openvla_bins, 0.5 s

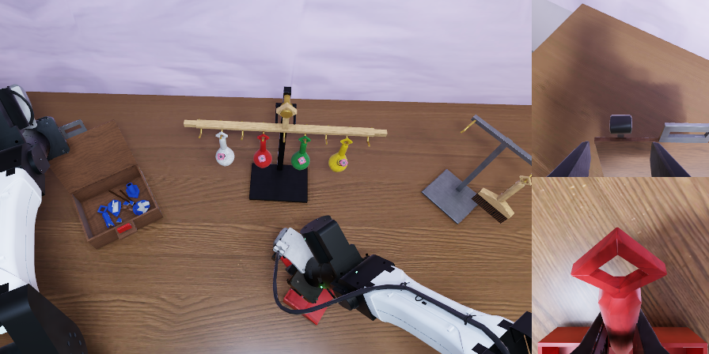R 55 189 799, -44 15 88, 57 -72 41, 14. L -426 -75 724, -39 -27 88, 87 -43 25, 39. Camera 849, 2 -47 -88

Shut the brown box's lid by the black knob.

128 124 121 128 128 128 0 128 128 128 128 128 128 107
